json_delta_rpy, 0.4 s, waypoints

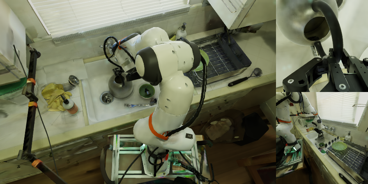R 489 238 56, 16 54 -83, -46 78 42, 19. Camera -174 107 1075, 45 0 -89, 0 -100 0

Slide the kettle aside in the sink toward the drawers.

{"arm": {"position": {"x": -90.5, "y": 56.5, "z": 21.3}, "rotation": {"roll": -0.5, "pitch": 0.1, "yaw": 16.3}, "grip": 0.00}}
